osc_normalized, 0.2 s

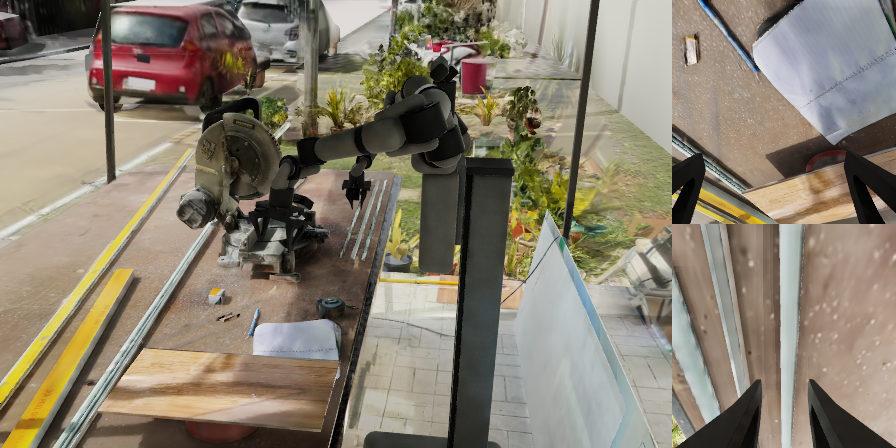R 273 -612 43, 0 -13 -99, 100 0 0, 29. L 368 292 249, 12 12 -98, -89 46 -5, 89. Camera 12 1789 853, 13 -93 -34, -99 -14 0

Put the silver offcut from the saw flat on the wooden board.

[0.001, 0.012, 0.067, 0.000, 0.000, 0.000, 0.34, 0.005, -0.077, -0.010, 0.008, -0.010, -0.039, -0.99]
